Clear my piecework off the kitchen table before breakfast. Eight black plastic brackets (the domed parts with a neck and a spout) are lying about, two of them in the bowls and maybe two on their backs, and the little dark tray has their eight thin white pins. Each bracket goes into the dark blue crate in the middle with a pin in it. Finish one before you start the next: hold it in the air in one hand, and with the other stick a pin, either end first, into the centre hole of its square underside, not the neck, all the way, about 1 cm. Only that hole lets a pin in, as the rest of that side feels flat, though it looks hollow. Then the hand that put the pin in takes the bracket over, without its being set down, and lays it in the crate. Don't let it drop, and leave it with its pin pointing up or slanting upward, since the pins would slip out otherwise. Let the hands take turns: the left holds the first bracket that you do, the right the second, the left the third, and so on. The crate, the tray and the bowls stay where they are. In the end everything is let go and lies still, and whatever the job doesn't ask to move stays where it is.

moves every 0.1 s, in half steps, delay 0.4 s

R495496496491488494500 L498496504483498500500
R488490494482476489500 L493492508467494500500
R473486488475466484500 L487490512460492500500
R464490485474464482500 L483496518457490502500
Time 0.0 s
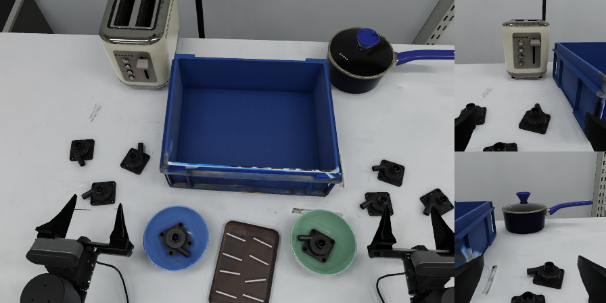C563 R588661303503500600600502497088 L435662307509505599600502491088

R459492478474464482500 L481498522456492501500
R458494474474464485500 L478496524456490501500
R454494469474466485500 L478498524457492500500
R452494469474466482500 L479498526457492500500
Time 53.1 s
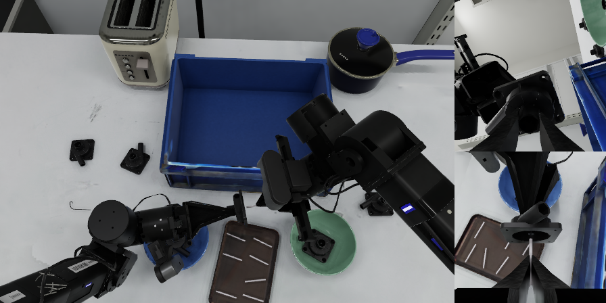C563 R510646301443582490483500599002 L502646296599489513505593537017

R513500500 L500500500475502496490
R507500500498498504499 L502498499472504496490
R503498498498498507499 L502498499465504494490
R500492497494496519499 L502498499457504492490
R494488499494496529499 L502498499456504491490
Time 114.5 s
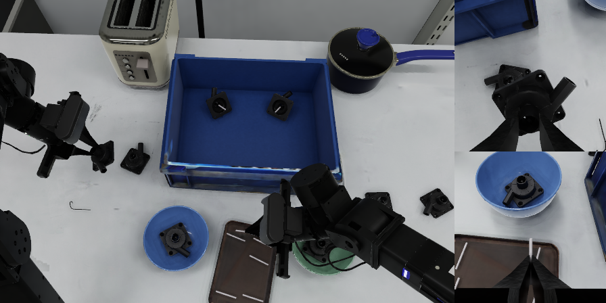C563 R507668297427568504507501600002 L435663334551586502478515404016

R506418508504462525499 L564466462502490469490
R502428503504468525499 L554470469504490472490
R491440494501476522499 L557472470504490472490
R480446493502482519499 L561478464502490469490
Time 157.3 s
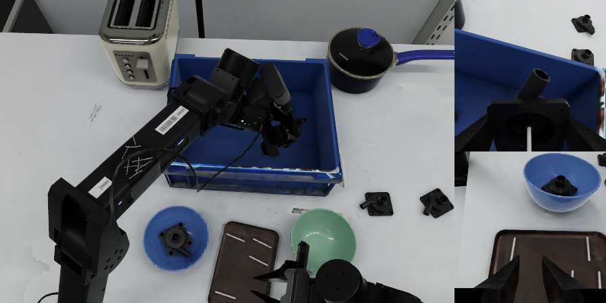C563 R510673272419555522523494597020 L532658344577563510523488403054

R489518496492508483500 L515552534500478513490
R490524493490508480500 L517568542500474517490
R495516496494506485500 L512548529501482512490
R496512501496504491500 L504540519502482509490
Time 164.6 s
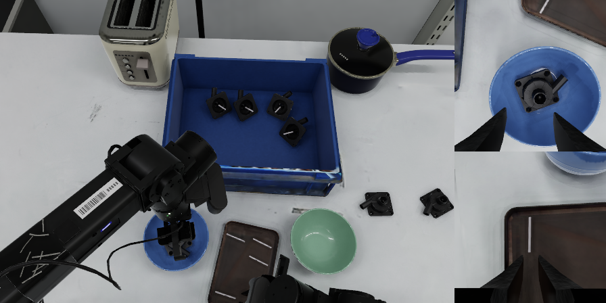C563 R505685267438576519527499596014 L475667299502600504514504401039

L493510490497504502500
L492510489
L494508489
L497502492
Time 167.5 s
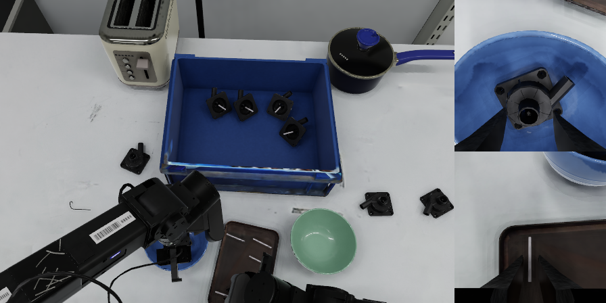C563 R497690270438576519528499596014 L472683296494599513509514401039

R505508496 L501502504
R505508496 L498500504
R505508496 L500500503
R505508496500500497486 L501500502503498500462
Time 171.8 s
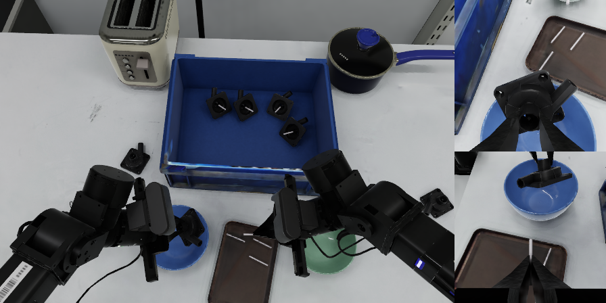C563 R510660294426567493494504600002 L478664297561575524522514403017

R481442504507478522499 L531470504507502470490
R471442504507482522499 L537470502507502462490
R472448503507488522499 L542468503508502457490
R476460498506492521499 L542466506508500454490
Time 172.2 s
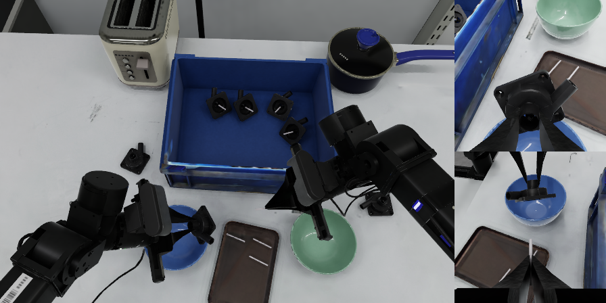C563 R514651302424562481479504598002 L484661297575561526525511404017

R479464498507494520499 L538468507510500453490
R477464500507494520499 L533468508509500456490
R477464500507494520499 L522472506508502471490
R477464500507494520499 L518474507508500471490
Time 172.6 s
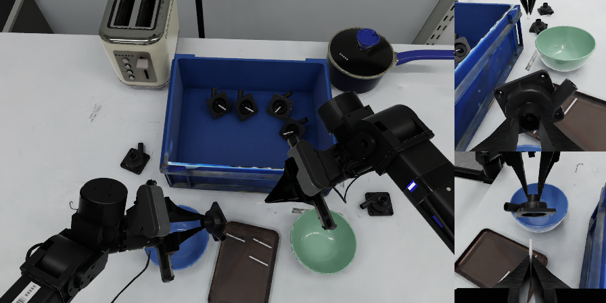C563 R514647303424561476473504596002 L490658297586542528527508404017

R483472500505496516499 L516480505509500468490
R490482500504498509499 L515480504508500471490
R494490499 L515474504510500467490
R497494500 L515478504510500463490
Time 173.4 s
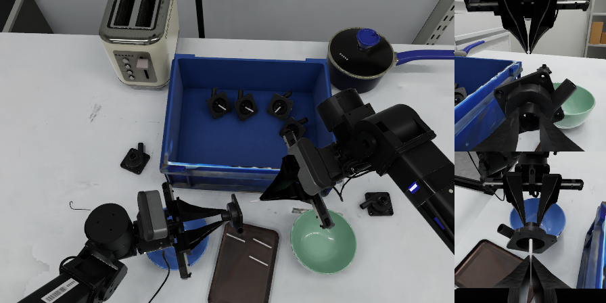C563 R511643303420555476470499595002 L499655299596504529529501404017

L500490503504498495490
L498492501
L498496501
hold
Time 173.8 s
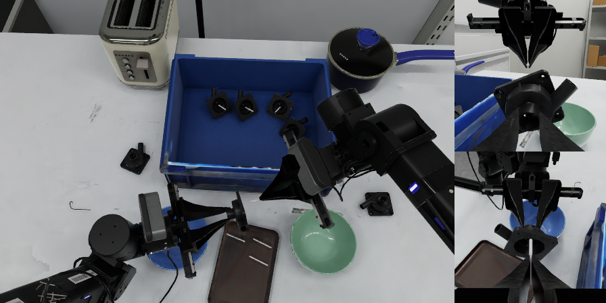C563 R511643303420555476470499595002 L501653299595491529529500404017

hold
hold
hold
hold
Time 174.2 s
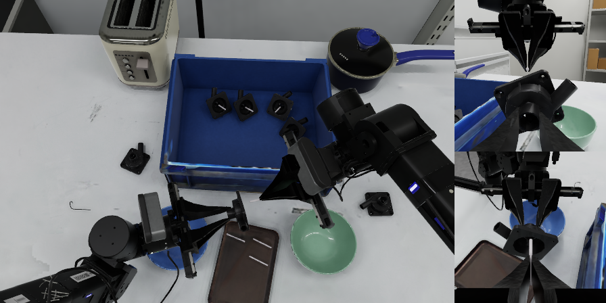C563 R511643303420555476470499595002 L501652299595490529529501404017

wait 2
R503508500503502488499 L500500500456506488490
R506516501506504475499 L500500500412510476490
R507524500506504468499 L502500499393514470490
R510528500504504469499 L502500499400512473490
R507528500504504475499 L500498500420510477490
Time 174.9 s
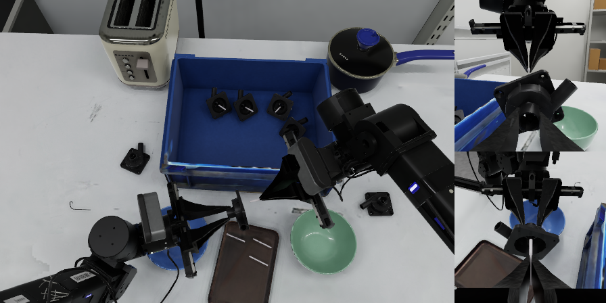C563 R511643303420556476470499595002 L501652300595489529529497404017

R502524499505506474499 L500498500418510477490
R497520500506506471499 L500498500408512474490
R497516500505504476499 L500498500424510479490
R498514501503504478499 L500498500459506488490
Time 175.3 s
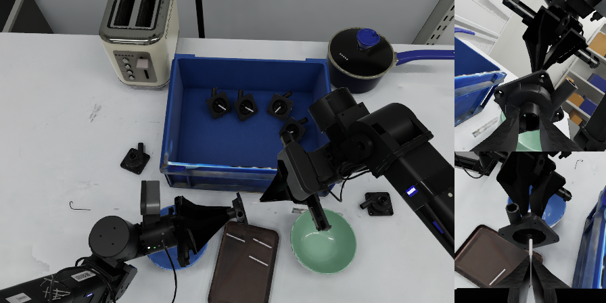C563 R511645302430568480471498596002 L501654299595491529518440422017

R496512501503504480499 L502498499486504495490
R497510500502504486499
R503508500501504492499
R504506502
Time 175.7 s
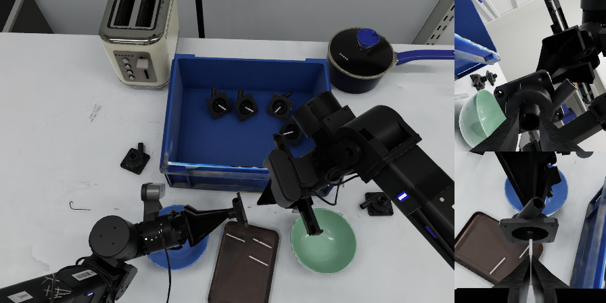C563 R510648302439578484473499596002 L502655297596492528505409458017

R504506502
R503504500
R503504500
R503504500
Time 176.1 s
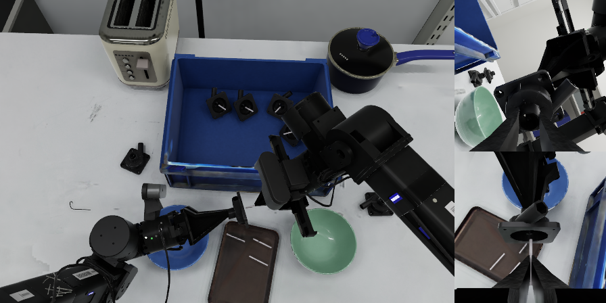C563 R509649302444582486474499597002 L502655297596492528504407462017

hold
hold
hold
hold
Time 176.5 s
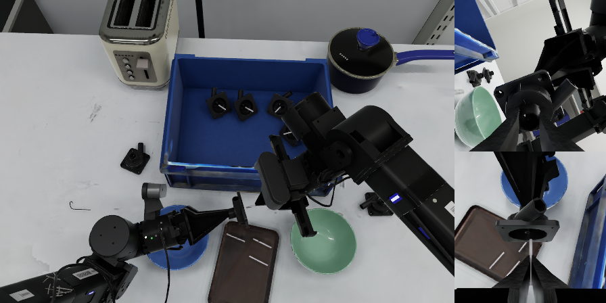C563 R509649302445582487475499597002 L502655297596492527503408462017

R498498497
R496494495
R496494495
R496496498
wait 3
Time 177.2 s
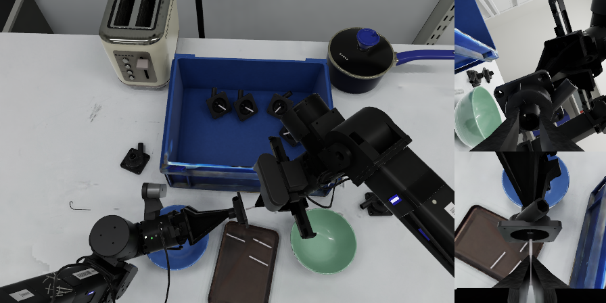C563 R509649301445583486475499597002 L502655297596492527503408462017

hold
hold
hold
hold
hold
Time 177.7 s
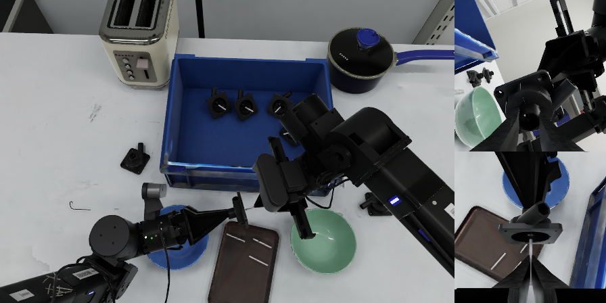C563 R509649301445583487475499597002 L502655297596492527503408462017

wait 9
R496502498
R491504494
R488504497
R487502500
R490502500
R490502500
R493500500
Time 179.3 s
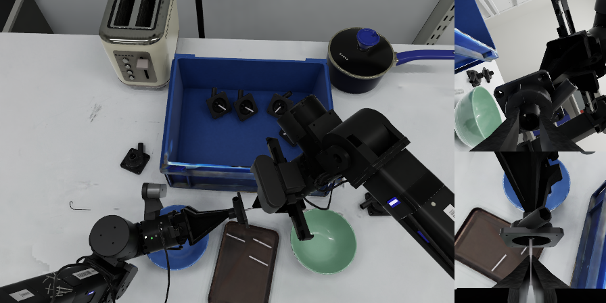C563 R508649300445583486475499597002 L502655297596492527503408461017

R496500501
hold
hold
hold
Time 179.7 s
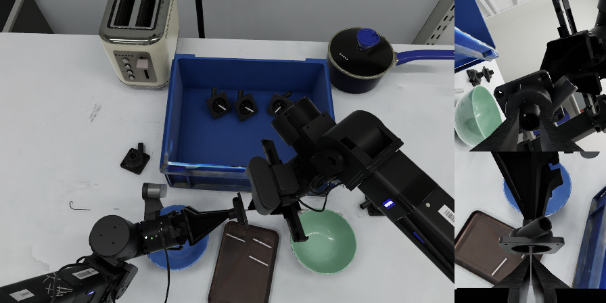C563 R506649300446583486475499597002 L502655297596492527503408462017

hold
R498500501498498501540
R497500500498498501540
R499500498498500501540
R502498499500500500533
R502498499500500500520
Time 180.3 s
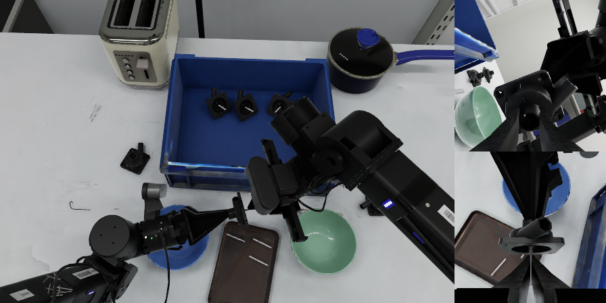C563 R506649300446583487475499597006 L502655297596492527503408462017

R502498499500500500508
hold
hold
hold
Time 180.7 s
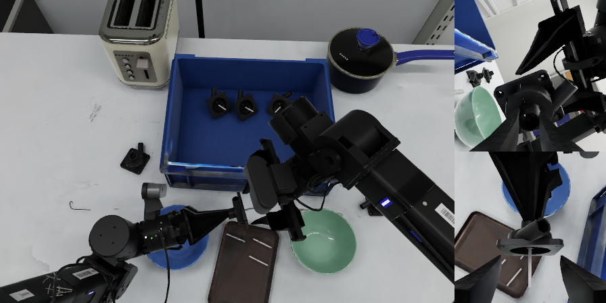C563 R505650300446583486475499597059 L502655297596492527503408461017

R500502500496500515509
R503504500493500528509
R495502504492500536505
R488502504493498538500
R482500499494498539500
R480498500494498539500
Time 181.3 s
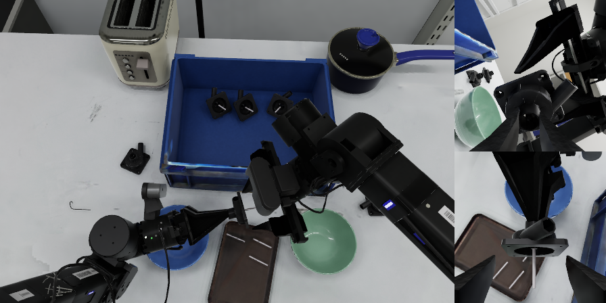C563 R506650299442580484475500597068 L502655297596492527503408461017

R481494502494500539500
R484494502492500539500
R486494501492500539500
R487494502493500538500
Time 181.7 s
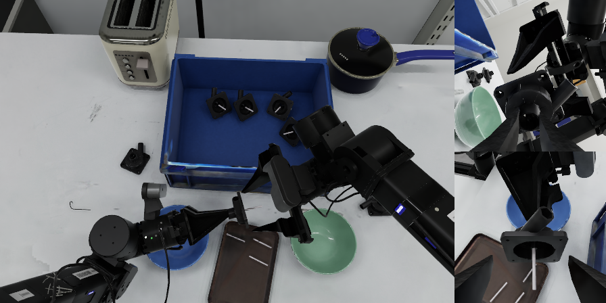C563 R505650299425563480475500597071 L502655297596492527503408461017

R488494504496500531500
R491492504496502525500
R494494502498502514460
R498496504499502506460
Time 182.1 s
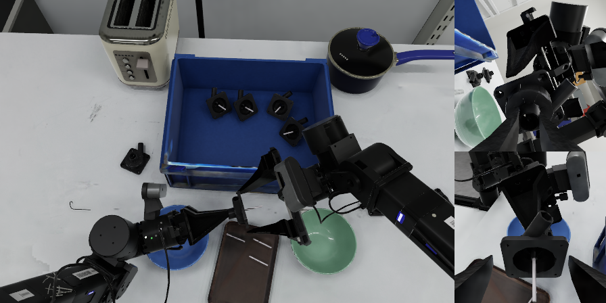C563 R503650299412542477475500597071 L502655297596492527503408461017

R500500503500500500460
R498500501500500500460
R498500501500500500460
R500500503500500500460
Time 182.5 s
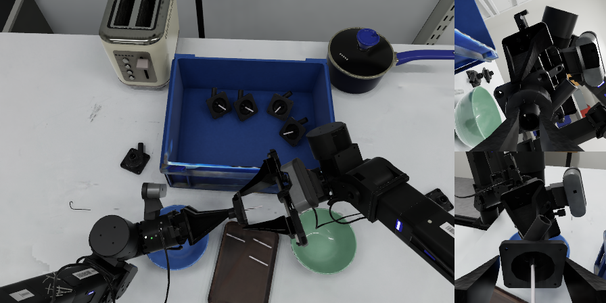C563 R502649299407529477475499597056 L502655297596492527503408461017

hold
hold
hold
hold
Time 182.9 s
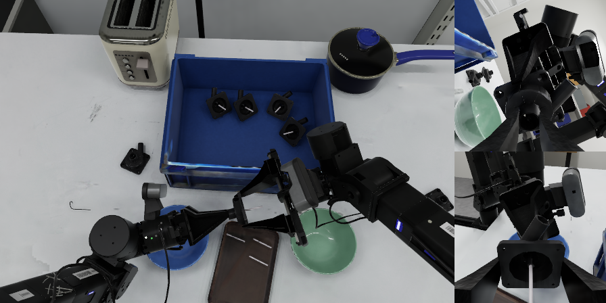C563 R502649299407529477476499597054 L502655297596492527503408461017

L500500500500500500524
L500500500500500500524
L500500500500500500519
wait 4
R514496502 L486502495
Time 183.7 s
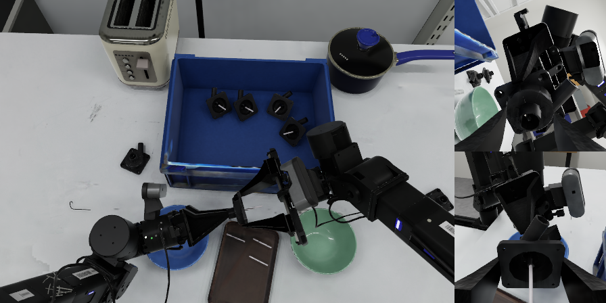C563 R502649299407529477475499597054 L502655297596492527503408461039

R526494505 L474504492
R527478520498502497490 L477502490504500505500
R520464530498504494490 L487498490508502507500
R500472547496508485490 L498502491511500514500
R484490559493514478490 L507506492514500522500
R478502567492518473490 L511506494518500524500
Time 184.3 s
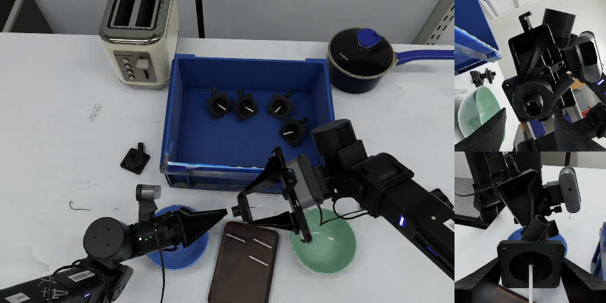C563 R505648301407530478476500597054 L499655297596492528504408461039

R472508566491520474490 L514508495516500525500
R469514566492520476490 L515506496516500525500
R468518567492520476490 L516504498518500524500
R481514544494514482490 L509506498513500518500
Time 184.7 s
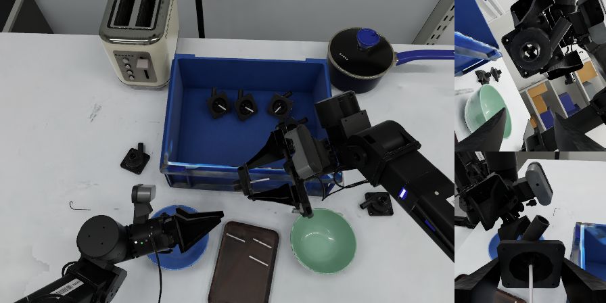C563 R504642312409537483482502598054 L498654296596498528512412454039

R481520542494516482490 L509506498513502518500
R475524554494520482490 L515504496516504518500
R468532567494522479490 L518502497518506521500
R481526544495516484490 L510502497514504515500
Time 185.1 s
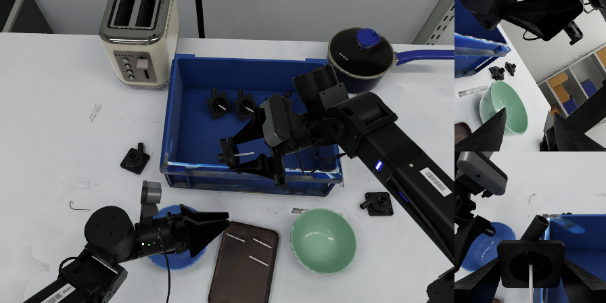C563 R498644325413549491494507600054 L500654295596509527523420446039

R481528542496516485490 L509508498514504515500
R476532551498520484490 L510512497516506518500
R470544563497524480490 L513510498518508521500
R481534542496518485490 L508508497514506515500
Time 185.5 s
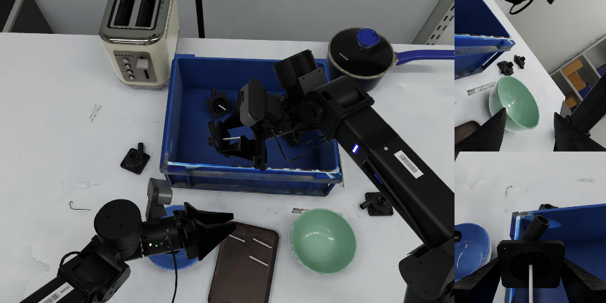C563 R493648335418557499506510599054 L503655294595518526531428438039

R486538538496518485490 L506514498514506515500
R480542547499522486490 L508518497515508516500
R475556556500526483490 L509520498517512520500
R483542538498518487490 L506514498512508513500
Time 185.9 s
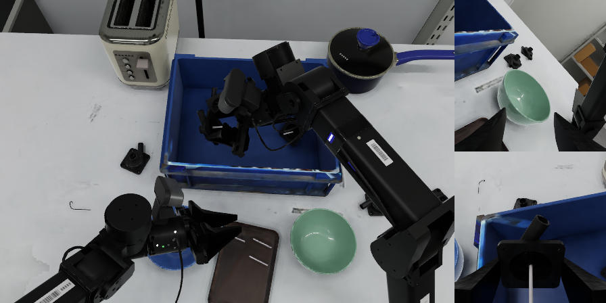C563 R489653344424565507517510598054 L504657294594526524535437431039

R487546532499520488490 L503514498512510513494
R486556535500522487490 L503518498516512515494
R480568543504526485490 L505522496518514517500
R487550530502520489490 L505514496512510513500
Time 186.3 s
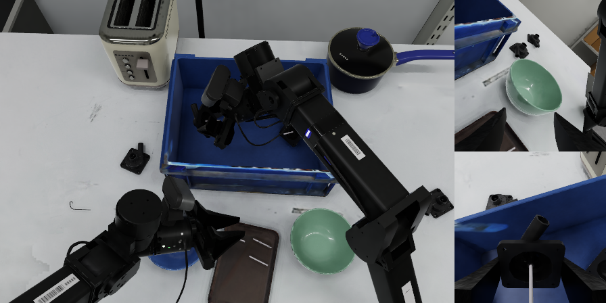C563 R485661353431571515530509595054 L505660294591534522538446425039

R492542523503520490490 L503514498511510512493
R494538522506522491490 L502514499513512510493
R494546519506522491490 L502516499511512512500
R494540515504518492490 L503510498510512510500
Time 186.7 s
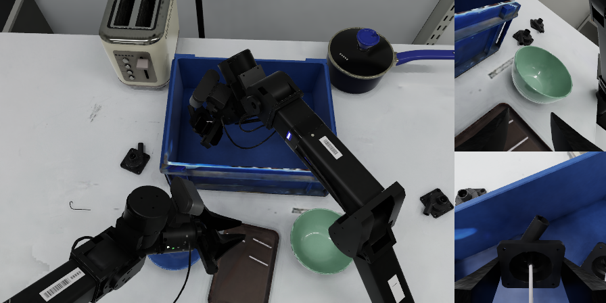C563 R483671358439576522542507591054 L506664293589541519537456418034

R496526515504514495490 L503508498509510508500
R498522514505512496490 L503510498509510508493
R500526510503508498490 L502510499509510508493
R499524506503508498490 L502510499509510508500
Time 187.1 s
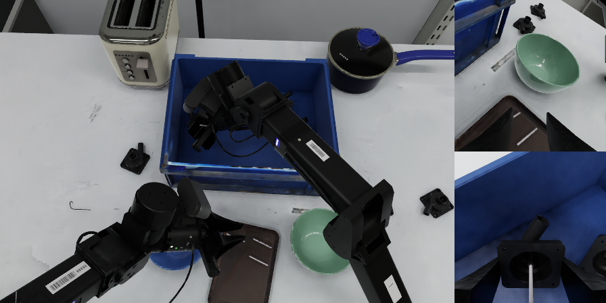C563 R482679361447579530552503585054 L506667293587547516535464414028

R498514507503506498490 L502510499509512508500
R498510507506506498490 L503512498509512508500
R498512507506506498490 L502510496508510507500
R500510507503506498490 L502504499505506504500
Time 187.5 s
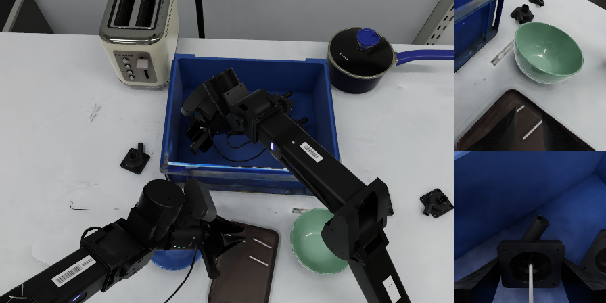C563 R482683362450580533557502582054 L506670293585552513532470410022

R500500507
R499502506
R501504504
R501506504
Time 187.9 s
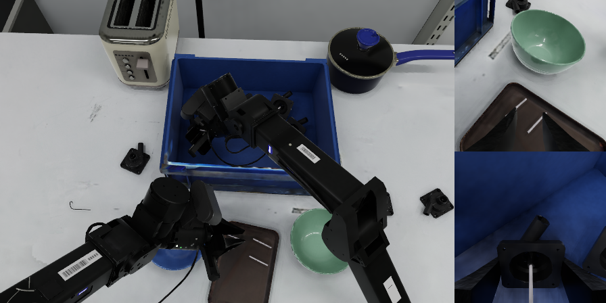C563 R482686362451580535559500581054 L506672293583556510528475407021

R501506502
R500506503
hold
hold
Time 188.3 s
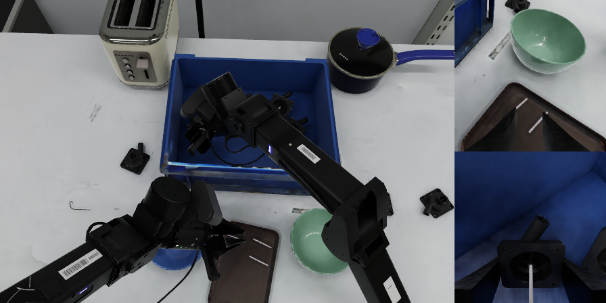C563 R482685362451580536559500581054 L506672293582556510527476407021

hold
hold
R500500500500500500514 L500506497506514505500
R500500500500500500512 L502512496511528512500
